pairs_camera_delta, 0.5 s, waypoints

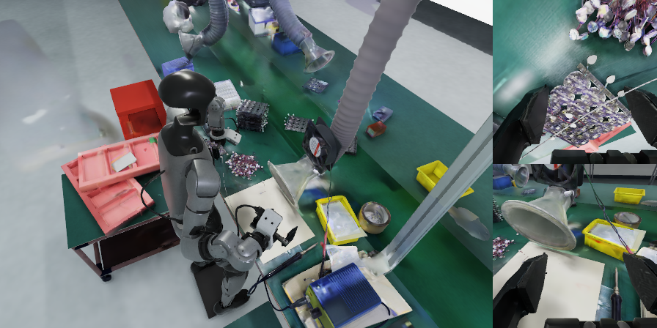R 104 159 836, 64 -38 67, 75 51 -42, 80. L -110 -55 1230, 2 67 74, -23 73 -65, 79. Camera 892, 0 -67 -74

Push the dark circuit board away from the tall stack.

R: position x=+0 y=+0 z=+0 | L: position x=-22 y=+11 z=-5 rotation rx=-1.2 ry=-0.9 rz=+1.1 grip=+1
